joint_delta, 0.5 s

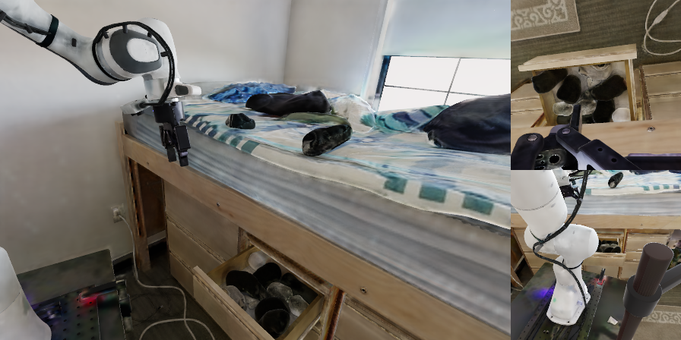R joints 4 -23 20 -141 -5 118 20, 397 136 -89, 6 -20 -98, -4 98 -21, 88. Camera 202 -506 177, 53 75 -39, 83 -55 6

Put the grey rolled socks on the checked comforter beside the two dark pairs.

R482562450433500651416500
